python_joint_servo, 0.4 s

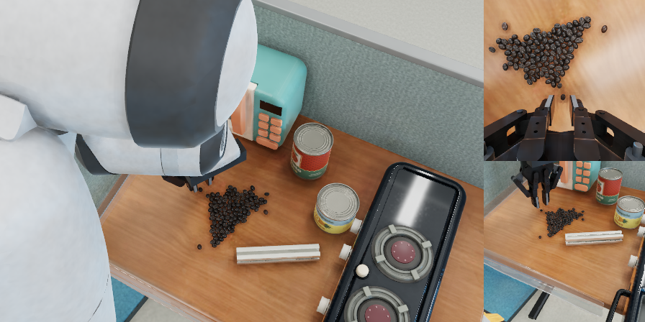R joints 3 13 12 -154 -12 166 102, 387 124 39, 0 0 -100, -87 50 0, 20. Camera 10 -169 851, 46 26 -85, 49 -87 0
arm.servo_j([0.054, 0.227, 0.210, -2.686, -0.213, 2.901, 1.777])
arm.gripper.move(0.020)

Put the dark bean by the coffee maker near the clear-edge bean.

arm.servo_j([0.083, 0.270, 0.177, -2.675, -0.248, 2.932, 1.808])
